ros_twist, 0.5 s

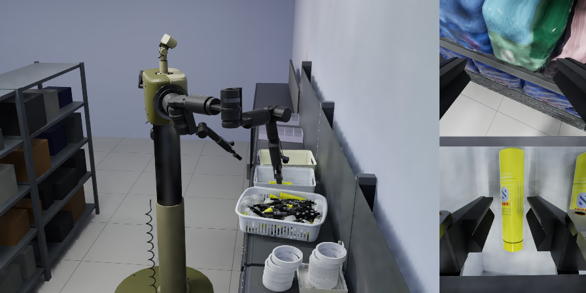R 477 -494 34, 22 7 -97, -41 -90 -16, 33. L 596 413 -206, 73 1 -69, 1 -100 0, 78. Base. Camera -288 -2133 849, 27 90 -34, 96 -28 0

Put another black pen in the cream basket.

right_twist: {linear: {x: -0.010, y: -0.008, z: 0.055}, angular: {x: -0.01, y: 0.02, z: 0.00}}
right_gripper: {position: 0.034}
left_twist: {linear: {x: 0.000, y: 0.000, z: 0.000}, angular: {x: 0.00, y: 0.00, z: 0.00}}
left_gripper: {position: 0.078}
cmd_vel: {linear: {x: 0.000, y: 0.000}, angular: {z: 0.000}}
